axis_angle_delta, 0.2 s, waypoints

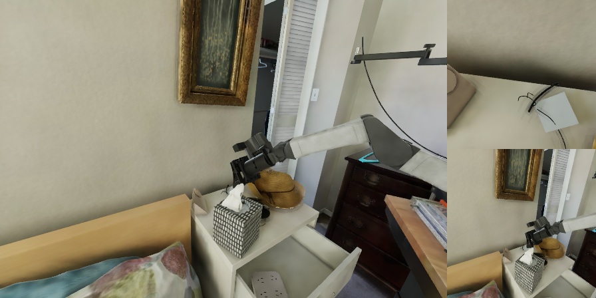R 660 -80 104, 72 -26 -64, -35 -94 -1, 56. Camera 441 535 482, 42 -85 -33, -89 -46 5

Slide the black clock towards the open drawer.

position: 2.6 -0.6 -4.3; rotation: -0.56 -0.72 -0.41 4.5; gripper: 5.6
